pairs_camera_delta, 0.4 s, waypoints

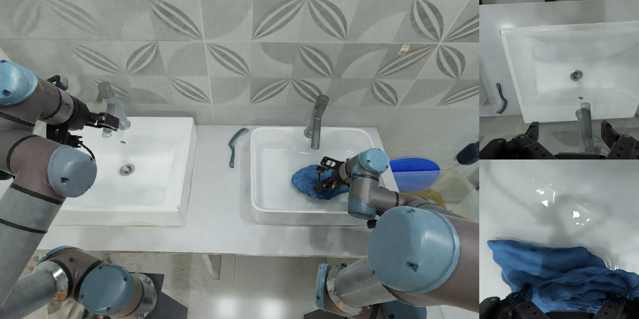R 332 94 1038, -15 29 95, -89 38 -26, 88. L -386 -91 739, 0 11 99, -100 -6 1, 87. Camera 970, 0 -56 -83

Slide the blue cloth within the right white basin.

R: position x=+0 y=+5 z=+6 rotation rx=-0.2 ry=-0.1 rz=+0.0 grip=-1
